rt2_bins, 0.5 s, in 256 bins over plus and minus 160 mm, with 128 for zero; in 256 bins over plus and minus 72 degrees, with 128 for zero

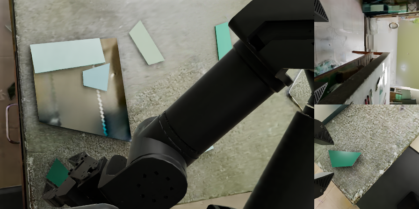R 161 -77 53, 17 15 -97, -66 75 0, 56. L 584 235 75, 94 -14 -30, -15 -99 1, 108. Camera 158 -1 845, 16 -34 -93, -13 -94 33

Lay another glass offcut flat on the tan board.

0 128 128 128 128 128 128 122 128 128 128 128 128 128 0
